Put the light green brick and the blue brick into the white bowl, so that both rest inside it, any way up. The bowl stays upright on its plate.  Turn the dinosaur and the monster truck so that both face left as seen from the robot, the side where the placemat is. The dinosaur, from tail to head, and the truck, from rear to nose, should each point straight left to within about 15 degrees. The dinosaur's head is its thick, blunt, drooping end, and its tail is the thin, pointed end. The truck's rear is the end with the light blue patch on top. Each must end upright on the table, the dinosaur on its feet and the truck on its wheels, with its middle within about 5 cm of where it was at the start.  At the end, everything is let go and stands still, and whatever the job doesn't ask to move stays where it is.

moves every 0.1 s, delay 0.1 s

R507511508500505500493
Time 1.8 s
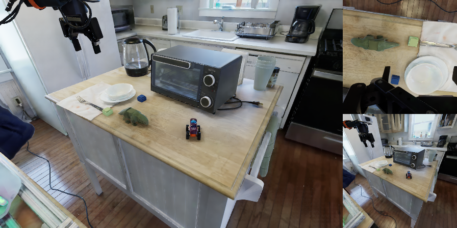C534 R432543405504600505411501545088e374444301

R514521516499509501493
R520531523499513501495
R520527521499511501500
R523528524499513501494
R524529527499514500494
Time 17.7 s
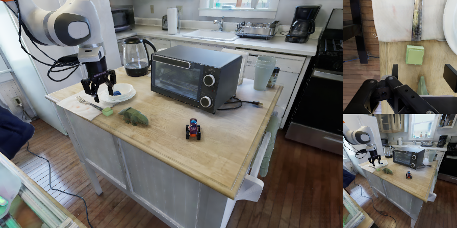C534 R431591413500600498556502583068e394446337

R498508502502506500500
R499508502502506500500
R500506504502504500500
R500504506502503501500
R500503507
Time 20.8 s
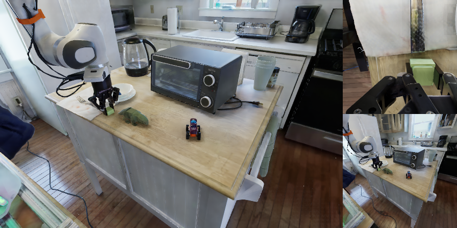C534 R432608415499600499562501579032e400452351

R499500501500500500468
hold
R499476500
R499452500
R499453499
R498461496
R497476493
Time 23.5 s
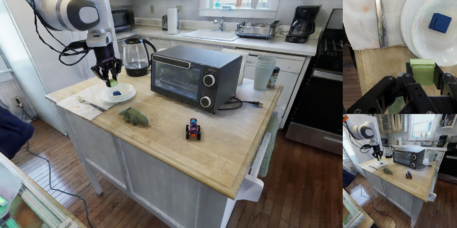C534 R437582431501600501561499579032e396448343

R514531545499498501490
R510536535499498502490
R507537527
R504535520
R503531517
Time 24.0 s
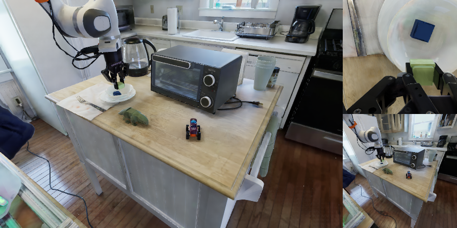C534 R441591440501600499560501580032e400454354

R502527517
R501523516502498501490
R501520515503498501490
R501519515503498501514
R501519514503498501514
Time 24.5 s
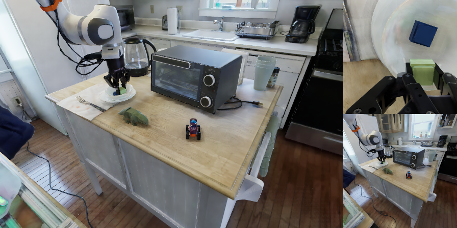C534 R441597441501600498560502580032e402458359

R500516512502498501514
R499513509502498501509
R499511510503498501500
R499509510503498501500
R499509510503498501500
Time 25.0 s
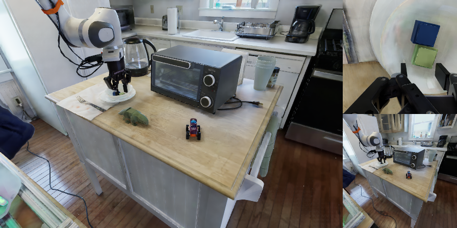C534 R441599441501600497560502580046e402459360

R499509509503498501500
R499509509503498501500
R499509509502498501500
R499509507
R500507506
R501504505
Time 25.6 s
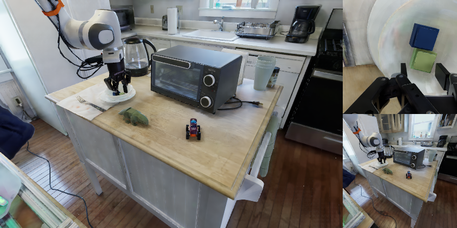C534 R441601442501600499559500581046e403459361

R502501504
R502499502
R501498500
hold
R499499498
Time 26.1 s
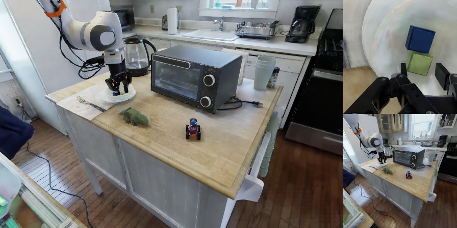C534 R441602444500600500558500581046e403460362

R499499498
R499499498
R499499498
R499499498
R499499498
R499499498
R499499498
R499499498
R499499498
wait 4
R503477493500500500506
R505456487500500500506
R511455475501500500521
R516462463501499500516
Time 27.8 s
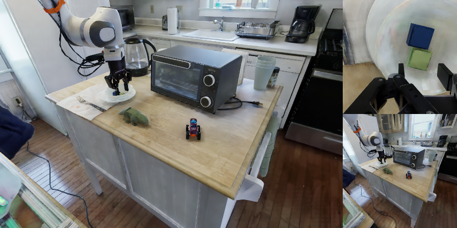C534 R442597443499600499559501581053e403458360

R518475452501499500514
R513488459
R512496459500499500511
R512499460500499499511
R516500456501499499510
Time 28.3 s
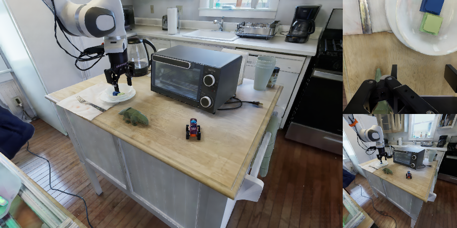C534 R448588429499600499558502581074e401451348

R514500466
R516499465
R517499464503499498500
R518499462503499498500
R516499467503499498500
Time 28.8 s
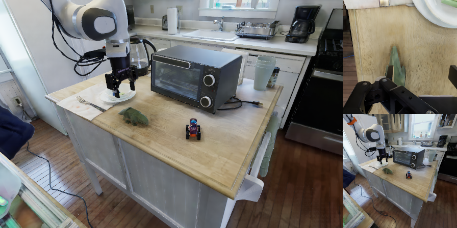C534 R454589415498600498558503582080e401449342

R514500471503499498500
R512501476503499498500
R511502480503499498500
R510502483502499498500
R509501486502499498500
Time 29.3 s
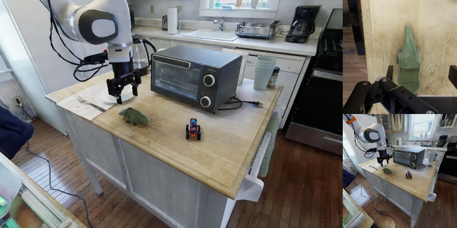C534 R458589405498600498557503582080e401447338

R508501489503500498500
R508501491503500498500
R508501491503500498500
R509501491502499498500
R509500491502499498500
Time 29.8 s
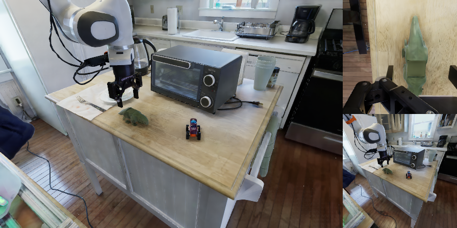C534 R459590400498600498557503582080e401447336

R507500494503500497500
R506500497503500497500
R505499498502500497500
R504499499502500498500
R505499500502500498500
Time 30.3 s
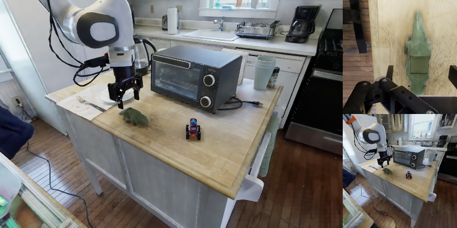C534 R460590399498600498557503582080e401447336

R505499500502500498500
R504499499
R502500499
hold
hold
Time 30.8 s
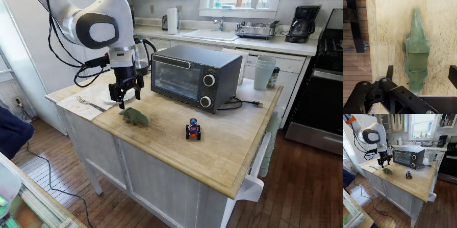C534 R462590398499600500557501582080e401447335

hold
hold
hold
hold
hold
hold
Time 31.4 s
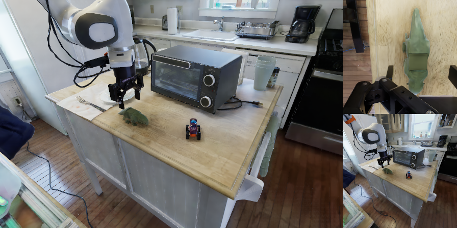C534 R461590398500600500557500582080e401447335

hold
R502515503
R503527504
R503537505
R504541506
R503533506
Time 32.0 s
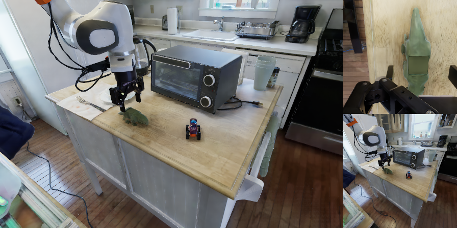C534 R462595399500600501557499582080e403448338

R503525506499499500460
R503519508500499500460
R503513508500499501460
R503509508500500501460
R503507508500500501460
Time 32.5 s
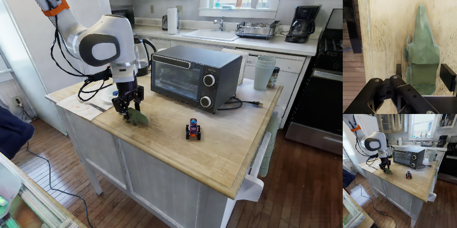C534 R462602398500600500556500583054e406451343

R503506508500500501460
R503506507500500501460
R503506507500500501462
R502506506500500501462
R502506503499500501462
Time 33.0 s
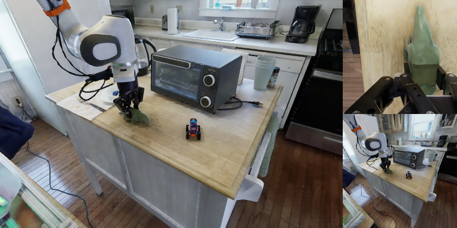C534 R462602400500600501557499582038e406451344

R501494500
R500482498
R500482497
R499483497
R498485495
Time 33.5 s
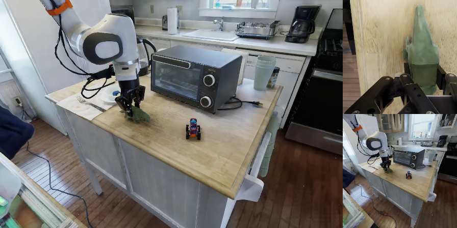C534 R463601401500600501556500583038e407451344

R498487494
R497487494
R498488494
R498488494
R499491495
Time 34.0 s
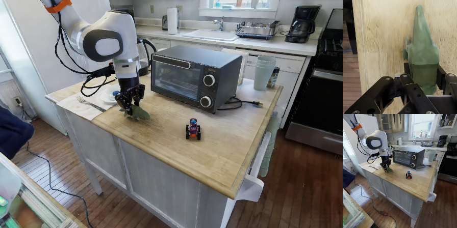C534 R463599401499600500556500583038e406451343

R499496495
R498500496
R497502497
R498503498
hold
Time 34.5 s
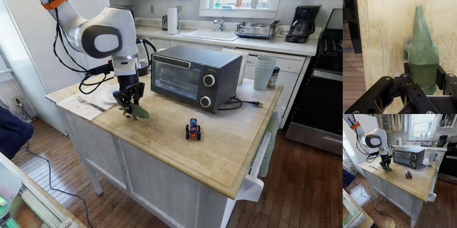C534 R462597400499600499557501582038e405449341

hold
R501500502
R501500502
R501500502
R501500502
R501500502
R501500502
hold
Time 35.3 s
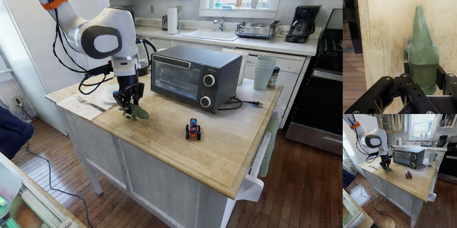C534 R462597400499600499557501582038e405449341

hold
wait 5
R500501500500487500490
R500501500500473500490
R500501500500453500490
R500501500500440500490
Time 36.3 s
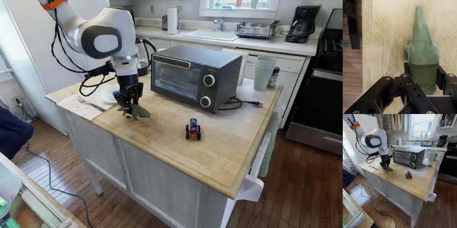C534 R462597400500600499544501590038e405449341

R501501500500431501490
R502501499500428501490
R502501499500426501490
R502500499500425501490
R502500500500425501490
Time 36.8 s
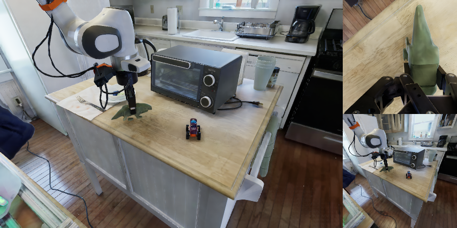C534 R462597400501600499460501592038e406450341

R502500500500425501490
R502500500500425501490
R502500500500424501490
R503500500500424501490
R503500500500424501490
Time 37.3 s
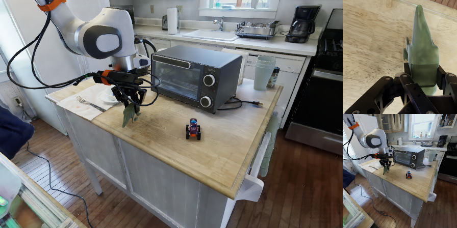C534 R462597400501600499402501521038e407450340

R503500500500425501490
R502500500500425501490
R502500500501433501490
R502500501501442501490
R502506500501462501490
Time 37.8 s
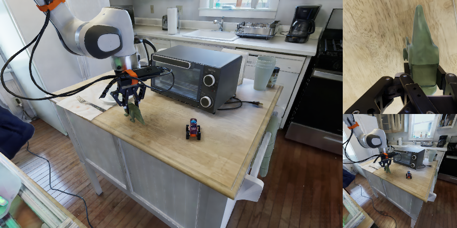C534 R462597400500600499424500435038e408450339

R501511500501478500490
R501514500501488500490
R500516501501493501490
R501514501501495501490
R502513502501496501526
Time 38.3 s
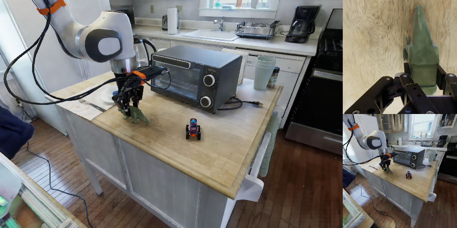C534 R461600399500600499441499419038e409450339

R503512502501497500526
R502509501501497500526
R501507499501498500520
R501505498501498501511
R502504499
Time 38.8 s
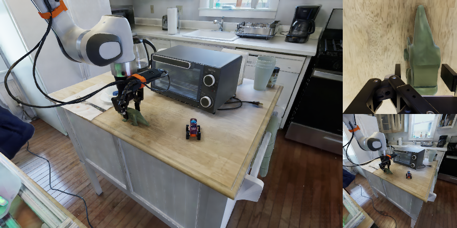C534 R461602399500600499442499418062e411451340

R502504499
R502504500
R502504500
R501503500
R500503501
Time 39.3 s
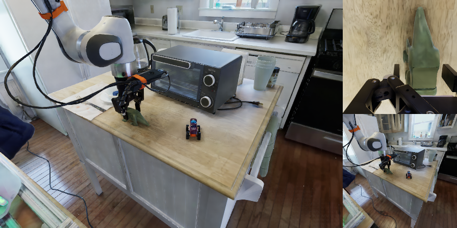C534 R461603399500600499443500418064e411451340

R500502502
R499501502
hold
hold
hold
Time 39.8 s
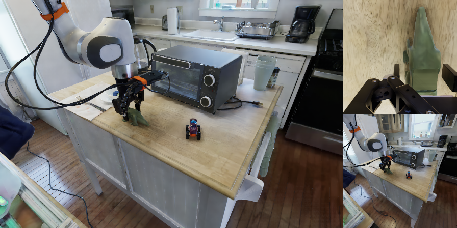C534 R461603399500600500444500417064e412452340

hold
hold
hold
hold
hold
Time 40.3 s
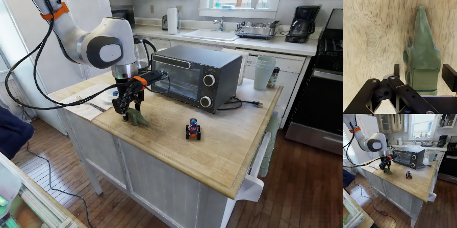C534 R461603399500600500444500417064e412451340

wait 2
R502477500500504500500
R504455499500507500500
R515444493499514500500
R524439485498520499500
R533454479498523500500
R537470475498525500500
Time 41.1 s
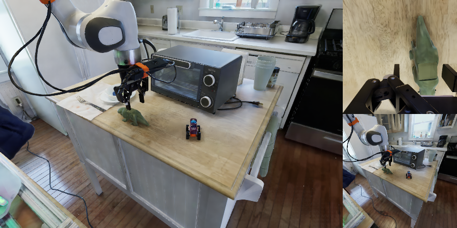C534 R467590399500600502433501426064e407448335

R533486477498522501500
R534495478498522502500
R536499480498522502500
R534501484498521502500
R537503484497522502500
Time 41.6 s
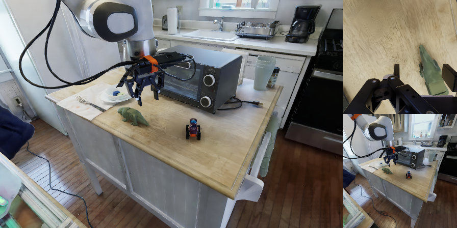C534 R481584391502600502416503445064e407447332

R539504484497523502500
R536503485498521502500
R539503484498521502500
R540503483498522502500
R537503485498521503500
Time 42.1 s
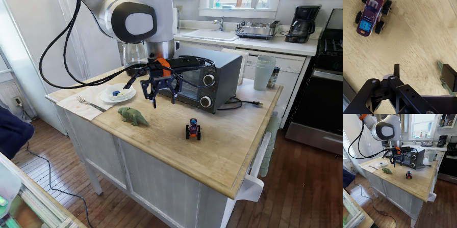C534 R496584386502600502406503467064e413450333

R538503484498521503500
R537504485498521503500
R535504486497520502500
R525504490497515502500
R520506492497513502500
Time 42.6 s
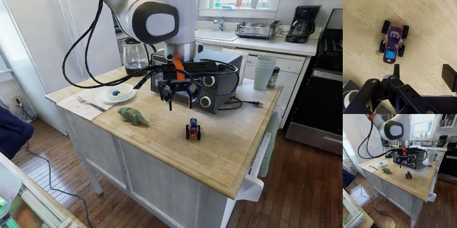C534 R510584380502600502401502489064e420453334

R517507493498511502500
R515508493498511502500
R514508493498510502500
R511507493498509502500
R509506494498508502500
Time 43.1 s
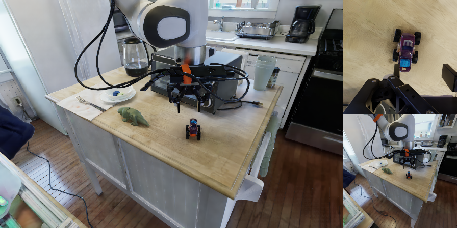C534 R516586378502600502400502499064e424456335

R508505494498507502500
R508505494498507502500
R508505494497507502500
R505504495497506503500
R503503496497505503500
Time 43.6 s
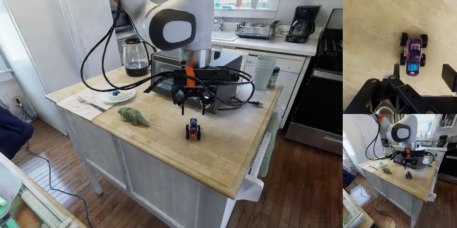C534 R519587377502600502400502504064e427458335

R501502497498504502500
R500502497498504502500
R499501496498503502500
R499501496498503502500
R500501497498503501500
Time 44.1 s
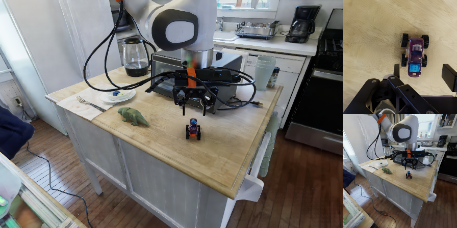C534 R520588376501600501400501506064e428459336

R500501498
hold
hold
hold
hold
